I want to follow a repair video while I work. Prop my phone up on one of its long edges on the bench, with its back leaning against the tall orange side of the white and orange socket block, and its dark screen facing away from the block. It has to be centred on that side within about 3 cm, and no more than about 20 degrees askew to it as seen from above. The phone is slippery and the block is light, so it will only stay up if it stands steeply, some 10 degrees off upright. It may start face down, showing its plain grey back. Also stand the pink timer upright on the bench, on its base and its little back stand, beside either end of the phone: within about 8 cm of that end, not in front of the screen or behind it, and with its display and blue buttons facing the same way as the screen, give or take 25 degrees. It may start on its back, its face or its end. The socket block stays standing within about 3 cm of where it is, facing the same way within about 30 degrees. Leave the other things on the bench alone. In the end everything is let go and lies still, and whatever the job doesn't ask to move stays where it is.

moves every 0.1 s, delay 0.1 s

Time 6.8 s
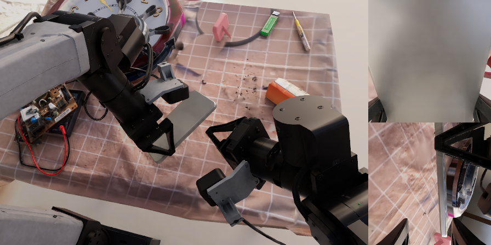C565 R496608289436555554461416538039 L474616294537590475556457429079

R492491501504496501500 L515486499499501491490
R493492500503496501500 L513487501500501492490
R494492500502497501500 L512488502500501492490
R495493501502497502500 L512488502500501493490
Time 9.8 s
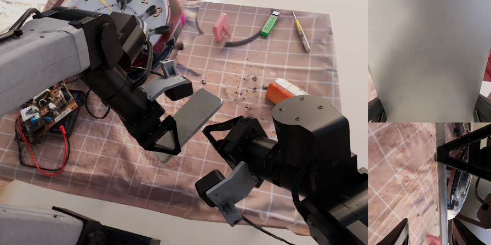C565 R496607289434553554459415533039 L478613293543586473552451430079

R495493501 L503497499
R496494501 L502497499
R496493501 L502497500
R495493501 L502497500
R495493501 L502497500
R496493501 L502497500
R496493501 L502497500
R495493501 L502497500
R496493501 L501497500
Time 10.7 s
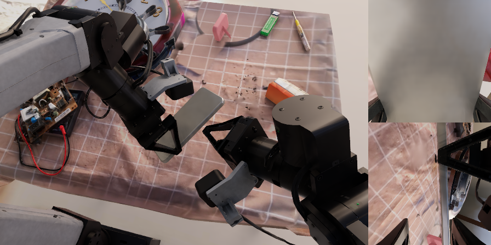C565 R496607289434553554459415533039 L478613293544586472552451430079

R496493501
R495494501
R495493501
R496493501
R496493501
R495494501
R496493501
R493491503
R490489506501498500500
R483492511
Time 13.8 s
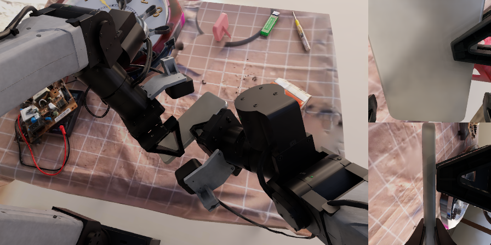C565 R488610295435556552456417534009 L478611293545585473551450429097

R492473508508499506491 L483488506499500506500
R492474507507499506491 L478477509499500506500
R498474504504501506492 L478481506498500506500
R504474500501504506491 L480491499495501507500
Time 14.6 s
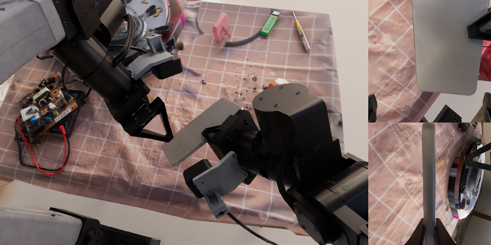C565 R496605290440560553465421550009 L475601296546585475550452428097

R563495477456539508492 L490510498496500507500
R558503482452541508491 L490510498496500507500
R547510497452542509492 L490510498496500507500
R538514510453543510492 L490510498496500507500
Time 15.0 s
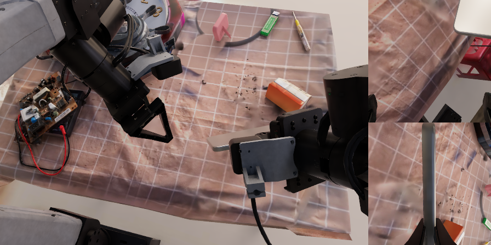C565 R517602287459578547499447585009 L475601296546585474550452428097

R528518530456544510491 L490510499496500507500
R523518544458546509491 L492509499496500506500
R516517556463545507491 L494507499497500504500
R514517560467544505491 L496504499498500503500
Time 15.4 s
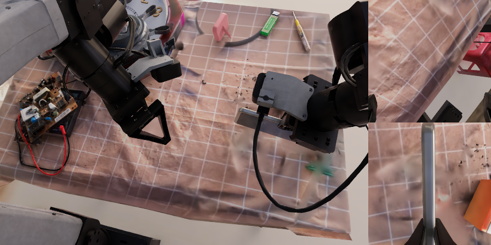C565 R527610301470593523543492590009 L473603296542586472552452429097

R509512544474535504491 L496504500
R506507527480527503491 L497504500
R503500505486517502491 L497503500
R501496496491510502491 L497503500
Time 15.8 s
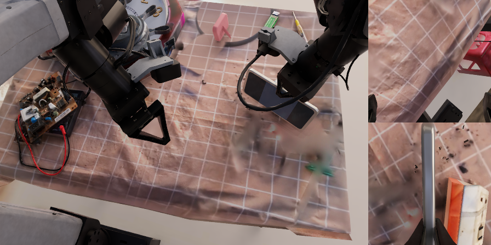C565 R531616319473596511570512570009 L473603296542587472552452429097

R500495493494505502491 L497503500
R500496494496502502491 L497503500
R500496496497501502492 L497503500
R500496497 L498503500
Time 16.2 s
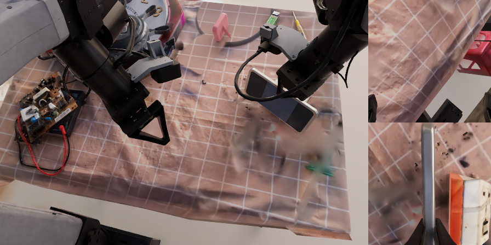C565 R531616319474596508574515565009 L473603296541587472552452429097

R500496498 L498502500
R500496498
R500496498
R499496498
R499496498
R499496498
R499496498
R499496498
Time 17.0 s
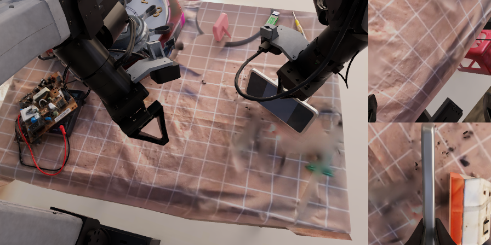C565 R531616318474596507575515565009 L472604296540587471553452430097

R499496499
R499498499
R498499499
R498500498
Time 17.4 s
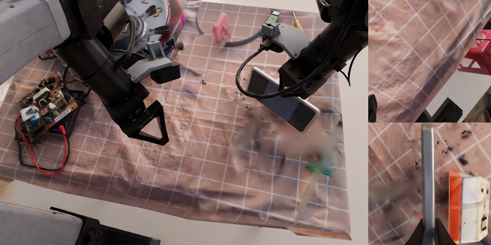C565 R532615318474596507575516564009 L472604296540587471553452430097

R498500499
R497500499
R497500499
R497500499
R497500499
R497500499
R497500499
R499500501 L496500502500497500500
R501501502 L491500504500495500500
R507504507 L472500511500485500500
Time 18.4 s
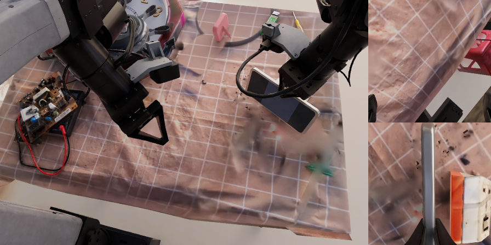C565 R531615318473596506575517564009 L472604296540587472554452430097

R511505511 L456500517500477500500
R511506511 L445500520500471500500
R508507508 L444500518500471500500
R502508503501497500492 L461500511500480500500
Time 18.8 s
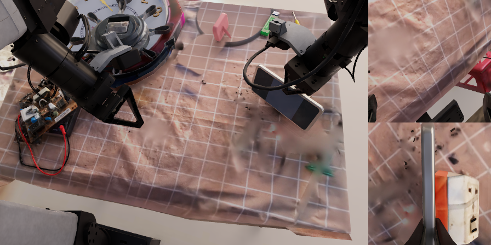C565 R535617321472596506576518563009 L457604304547587484571452448097

R499510502501497500492 L478500506501488500500
R498510501502497500491 L493500502501496500500
R498512500
R499511499
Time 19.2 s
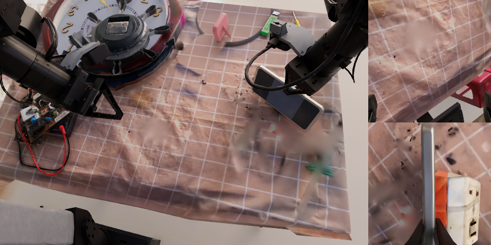C565 R535619321472596506575518563009 L449604306548587491578452459097

R499507499
R499505500501498500518
R499505499501498500518
R499505499500498500515
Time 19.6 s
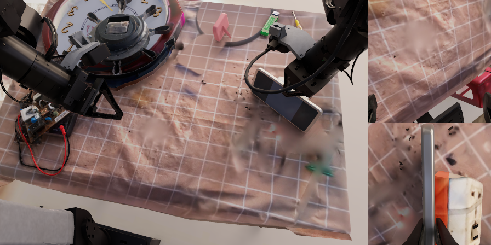C565 R535620322472596507575518564018 L449604306548587491578452459097

R499505498
R500505497
R500506497
R500506497
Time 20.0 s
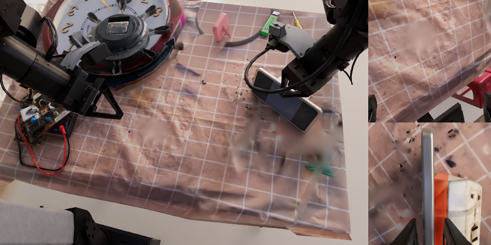C565 R535620322471596507575518564025 L449604306548587491578453458097

R500506497
R500505497
R500504497
R504493497
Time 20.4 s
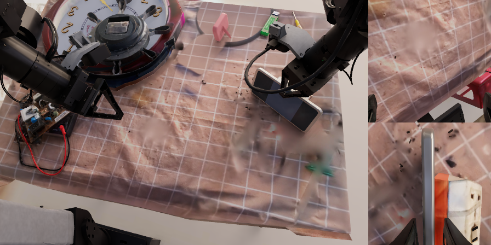C565 R535620322471596507575518564025 L449604306548587491578453458097

R507482496
R509471496
R511466495500500499500
R500471500504505499500
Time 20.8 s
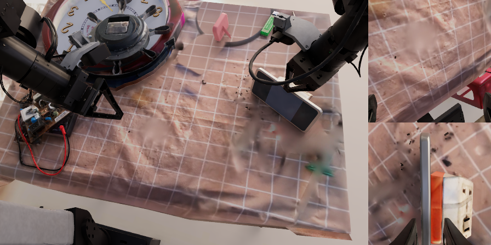C565 R537614323472596508575517564025 L449604306548587492578453458097

R490476505508511499500
R472474522518524499514
R459471538528535498514
R451476554536545497507
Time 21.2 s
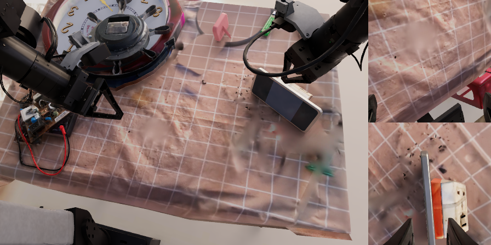C565 R532609325473595518582512556035 L449604306548587492578453458097

R452481567541553498500
R458496576545559499500
R462505580548562500500
R467522579549562501500
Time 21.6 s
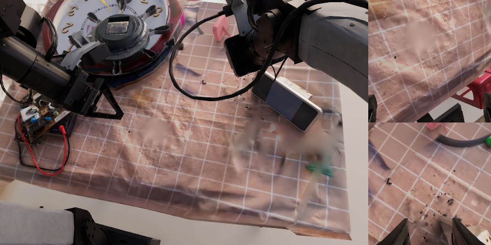C565 R512608339492584553597495523039 L449604306548587492578453458097

R471533573548562501500
R482521561544554502500
R490499551542545503500
R503477533534533503500
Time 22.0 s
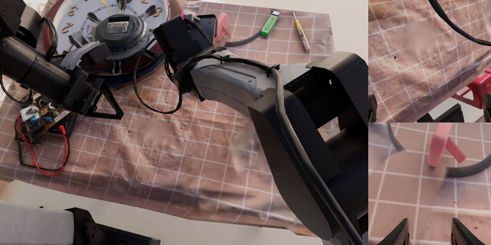C565 R498628356526564573596488476039 L449604306548587492578453458097

R510469521526524503500
R513474509518516501500
R511483504513511500500
R509489502509509499500
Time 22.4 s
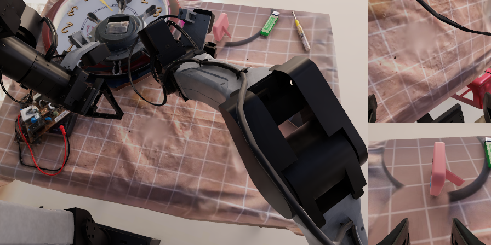C565 R497624362538550578591497458039 L449604306548587492578453458097

R508491502508507499500
R508492501507507499500
R507493501506506499500
R507493501506506499500
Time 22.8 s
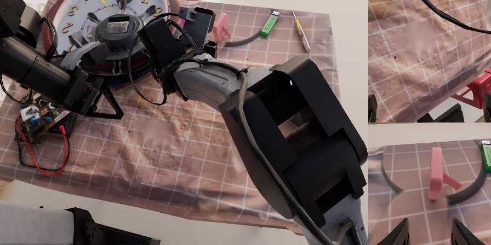C565 R498623363539548578590499456039 L449604306548587492578453458097

R507493500506506498500
R506493500506506498500
R506493500506506498500
R507493501506506498500
R507494501506506499500
R507494501506506499500
R506493501506506499500
R506494501506506498500
R506493501506506498500
R507494501506506498500
R507494501506506498500
R507494501506506498500
R506494501506506498500
R506494501506506499500
R506495501505505499500
R506496501504504499500
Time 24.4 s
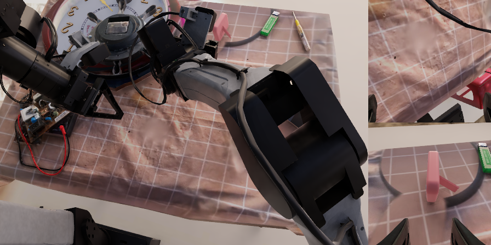C565 R499622363540547579589499455039 L449604306548587492578453458097

R505496500504504499500
R504497500504504499500
R504497500504504498500
R506496504504504498500
R507494508504504498500
R510497515504504498500
R513500521503504499500
R518505525503504498500
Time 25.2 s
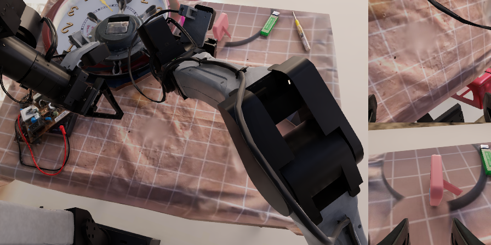C565 R499622365540546579589501454039 L449604306548587492578453458097

R519509527502503498500
R513509521
R507505514
R501500508502500499460
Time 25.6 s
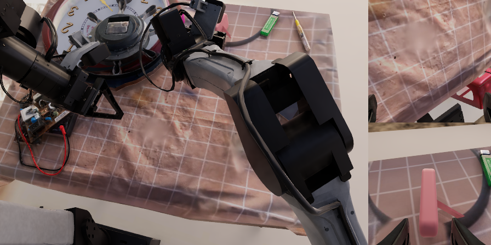C565 R504625372543546578587500451039 L449604306548587492578453458097

R500496505503500499460
R498496504503500500483
R499496503503500499488
R499496503503501500488
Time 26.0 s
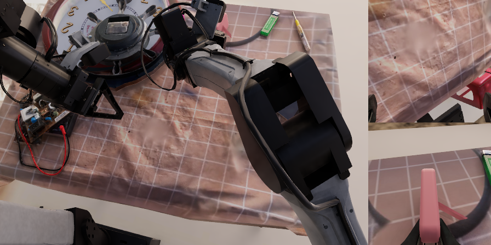C565 R505626373543546578588499452012 L449604306548587492578453458097

R500496503503501500488
R500496503503501500490
R500496503503501500490
R499496503503501500490
R500496503503501500490
R500496503503501500490
R500496503503501500490
R499494503503501500490
R499491503503501500490
R499478500504500501490 L501500501
R499465496505498502490 L502499501499500499500
R497459484508493506490 L515496510497498496490
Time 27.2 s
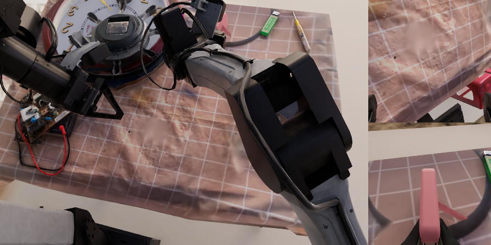C565 R504626373542546578588500453012 L449604306548587492578453458097

R496452473512488510490 L526492520496497494490
R492446462518482516490 L547486536493495489494
R486440459524477522490 L561482548490493485500
R479437451529471528490 L571480553488491482500
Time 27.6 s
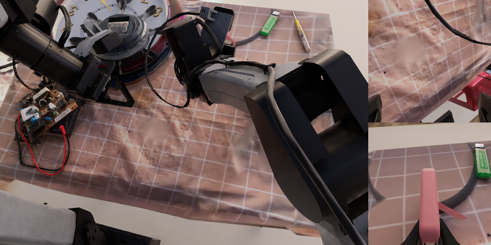C565 R507623361530548583593506463012 L458601313553584489575447460088

R474433445533467532490 L575478554486489481500
R471430441535464535490 L569479549486489482500
R470426440536463536490 L563480545487489483500
R472428451533468532490 L544487531489491487500
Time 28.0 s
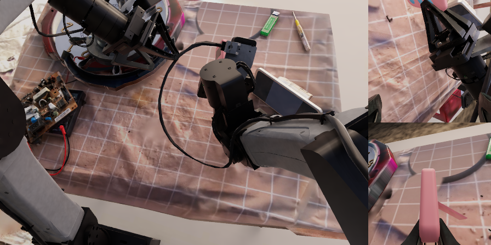C565 R504617340494536593594534493012 L480595329567573485567432470088

R477431462530474528490 L528492520491493491500
R482439478524483521490 L514497512494495495500
R489448487518490515490 L508499509497497497500
R495458493513495510490 L506502507
